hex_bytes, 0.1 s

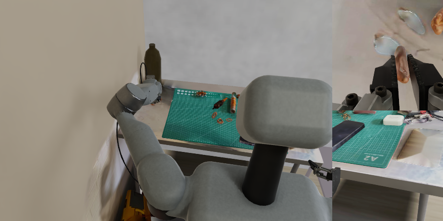R 612 784 702, -9 30 95, 100 4 8, 100. L -74 889 1229, -2 77 64, 100 1 3, 10. Camera 908, 0 61 79, 100 0 0

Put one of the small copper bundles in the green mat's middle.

80080080080080080000085B83077C800800800FFF
